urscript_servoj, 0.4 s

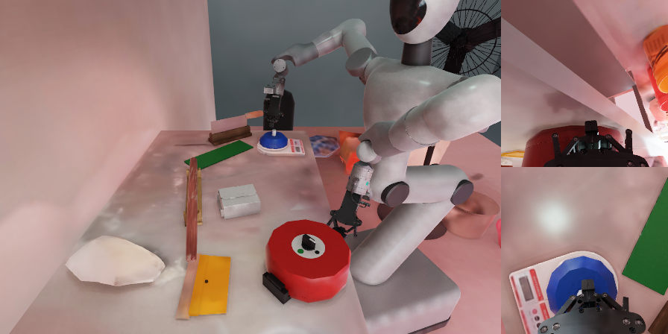R joints 43 113 -68 -106 51 9 52, 296 -430 130, 30 40 -87, 82 -57 2, 0. L joints -103 27 140 -130 18 55 -61, 318 199 27, 42 29 -86, -57 82 0, 0. Camera 762 745 646, -25 -82 -51, -95 30 -1
servoj([0.7508, 1.9767, -1.1925, -1.8512, 0.8947, 0.1526, 0.9130]) # right
rq_move(255) # right
servoj([-1.7954, 0.4767, 2.4416, -2.2693, 0.3091, 0.9678, -1.0661]) # left
rq_move(255) # left

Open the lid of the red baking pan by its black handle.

servoj([0.7553, 1.8482, -1.1206, -1.8554, 0.8466, 0.2098, 0.8921]) # right
servoj([-1.7798, 0.5103, 2.4298, -2.2459, 0.3323, 0.9266, -1.0807]) # left
